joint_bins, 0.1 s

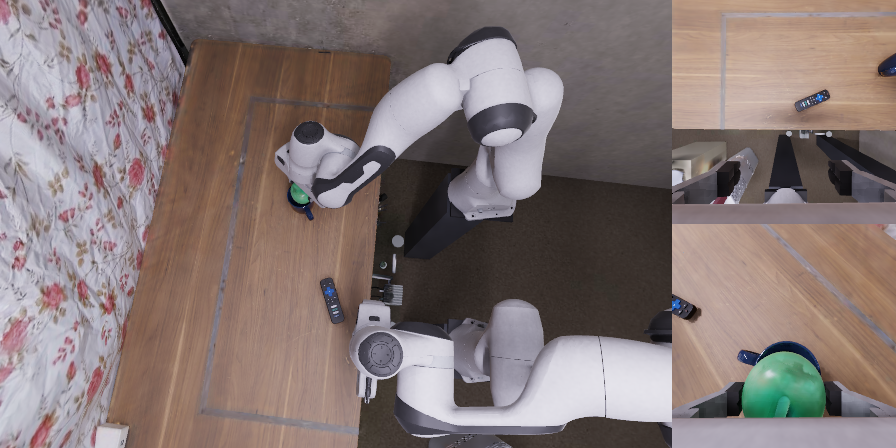R joints 10 15 -1 -133 19 156 -14, 540 -165 144, 12 16 -98, 78 -63 0, 65. L joints 1 -39 0 -159 0 120 46, 330 256 311, 1 0 -100, 0 -100 0, 78. Camera 402 221 1252, 2 -25 -97, -100 -9 0

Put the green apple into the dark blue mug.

128 129 128 128 129 129 127 199 128 128 128 128 128 128 128 254
